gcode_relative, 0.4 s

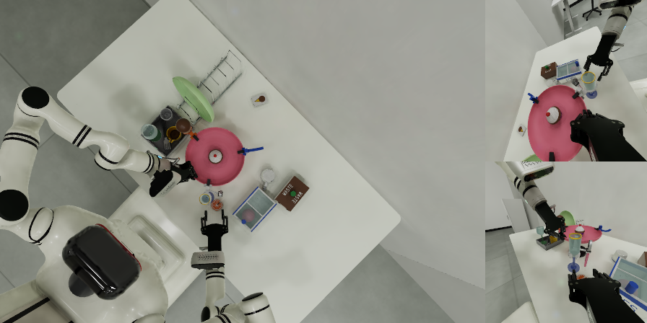R 249 -108 77, 60 63 -50, 73 -69 2, 50. L 299 30 121, 27 -51 -82, -93 7 -36, 4. Camera 368 -105 1354, 6 4 -100, 68 -73 1

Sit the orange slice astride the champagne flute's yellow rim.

T1 G91 G1 X-0.6 Y-4.3 Z-19.4 A-0.2 B0.4 C-2.8 S50.8
T2 G91 G1 X0.0 Y0.0 Z0.0 A0.0 B0.0 C0.0 S0.0
